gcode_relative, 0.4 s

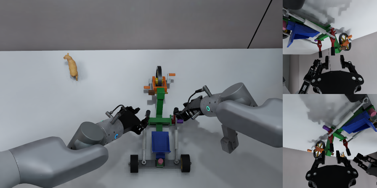R 500 -42 154, 31 38 -87, -69 72 7, 31. L 478 87 152, 53 -48 -70, 71 71 5, 32. Camera 110 81 1052, 44 0 -90, 1 -100 0

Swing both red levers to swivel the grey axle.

T1 G91 G1 X-0.1 Y0.3 Z0.0 A0.0 B0.0 C0.0 S32.3
T2 G91 G1 X0.0 Y0.0 Z0.0 A0.0 B0.0 C0.0 S31.9
